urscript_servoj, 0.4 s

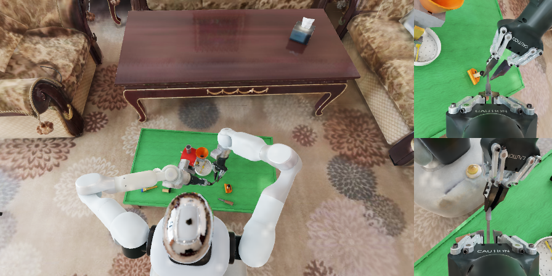R joints 46 68 -102 82 43 12 -72, 382 -84 384, -45 10 -89, 59 78 -22, 19. L joints -3 -38 56 -122 -133 22 -35, 348 -52 401, 15 -68 -71, -28 -72 63, 10. Camera -85 -34 1651, 51 2 -86, 8 -100 2
servoj([0.7966, 1.1883, -1.7762, 1.4285, 0.7548, 0.2148, -1.2606]) # right
rq_move(207) # right
servoj([-0.0537, -0.6619, 0.9838, -2.1342, -2.3289, 0.3839, -0.6071]) # left
rq_move(229) # left

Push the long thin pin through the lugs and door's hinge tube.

servoj([0.8466, 1.1860, -1.7527, 1.3762, 0.8011, 0.2411, -1.3576]) # right
rq_move(204) # right
rq_move(255) # left
